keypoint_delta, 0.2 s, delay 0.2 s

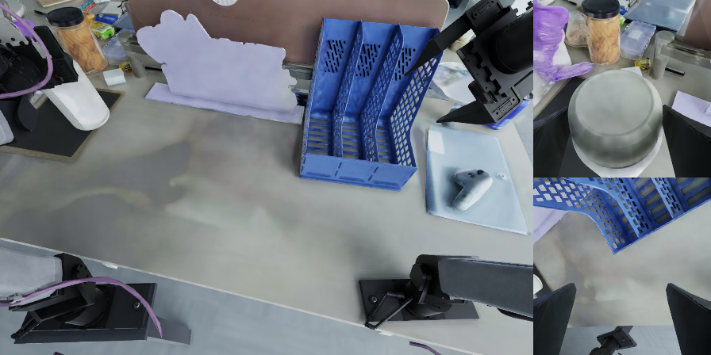R 259 255 336, -11 82 56, 62 49 -61, 87. L -453 326 511, -26 4 97, 97 -1 26, 82. Camera 555, 2 83 56, 100 -2 0

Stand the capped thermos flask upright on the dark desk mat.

R500500500497498503503502497 L454515526430506486514504493
